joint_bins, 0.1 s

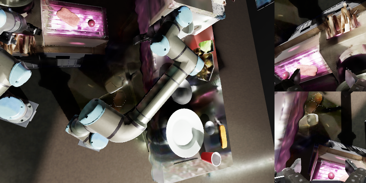R joints 79 -82 51 -63 -82 -55, 536 -183 538, 10 12 -99, -71 70 2, 88. L joints 73 -128 113 -104 -82 -15, 369 320 419, 49 1 -87, -2 100 0, 88. Camera 0 8 1276, 33 -32 -89, 32 -85 42

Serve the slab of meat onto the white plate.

129 129 128 128 128 128 254 128 128 128 128 128 128 255
